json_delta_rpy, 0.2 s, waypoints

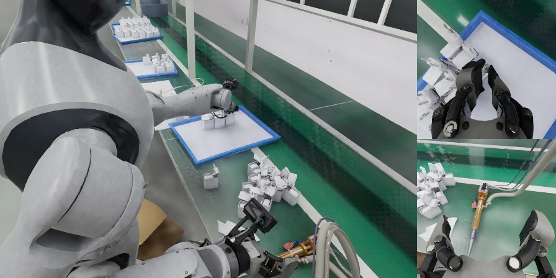R 350 -244 191, 94 14 -29, 16 -99 2, 121. L 615 531 102, 58 53 -62, 68 -74 0, 4. Camera 52 -552 768, 30 76 -57, 93 -37 0

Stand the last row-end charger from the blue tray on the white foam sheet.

{"left": {"position": {"x": 1.0, "y": -27.2, "z": 1.0}, "rotation": {"roll": -0.2, "pitch": -0.5, "yaw": 1.9}, "grip": 0.00}}
